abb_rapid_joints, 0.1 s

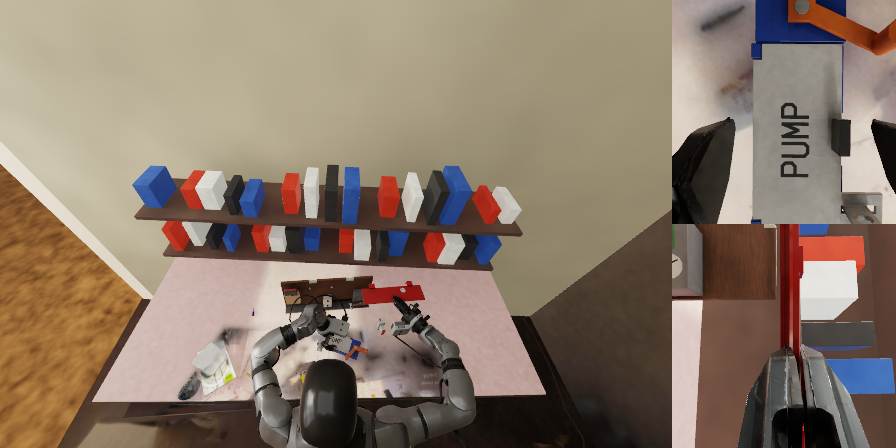R joints -49 -85 52 17 -6 -39 -21, 375 -200 201, 79 62 0, 1 -1 100, 3. L joints -78 41 -60 2 -17 42 -71, 279 -4 51, -14 -48 -86, -96 27 1, 76. Camera -69 12 1021, 70 1 -72, 4 -100 3
T_ROB_R: MoveAbsJ [-48.5,-84.6,51.8,17.5,-6.1,-39.2,-21.0], vmax, fine, tool0;
T_ROB_R: g_MoveTo 3.0;
T_ROB_L: MoveAbsJ [-78.4,40.5,-59.9,1.8,-17.4,41.5,-71.3], vmax, fine, tool0;
T_ROB_L: g_MoveTo 75.9;

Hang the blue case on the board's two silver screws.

T_ROB_R: g_MoveTo 0.0;
T_ROB_L: MoveAbsJ [-77.2,39.4,-60.6,3.2,-16.9,40.4,-70.3], vmax, fine, tool0;
T_ROB_L: g_MoveTo 76.9;
